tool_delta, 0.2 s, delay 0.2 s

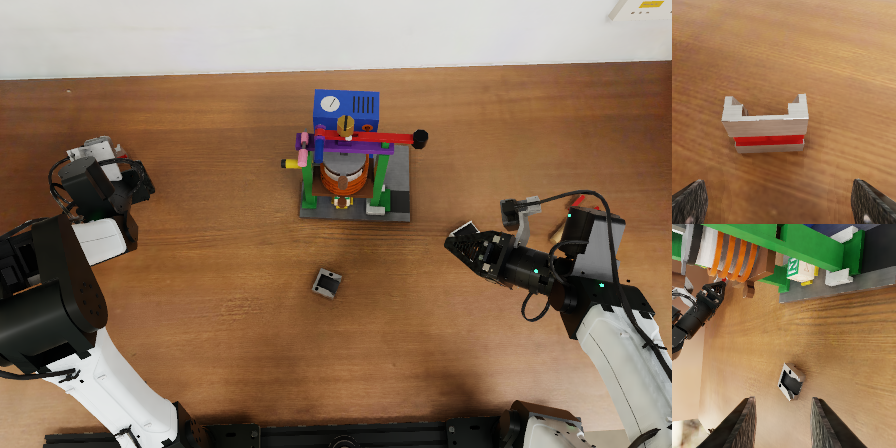R 190 634 219, -76 46 46, 54 84 6, 27. L -422 754 413, -31 53 79, 93 1 36, 73. Camera 787, 1 93 37, 100 -1 0

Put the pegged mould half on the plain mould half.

R500500500500500500499 L512494501502504498501
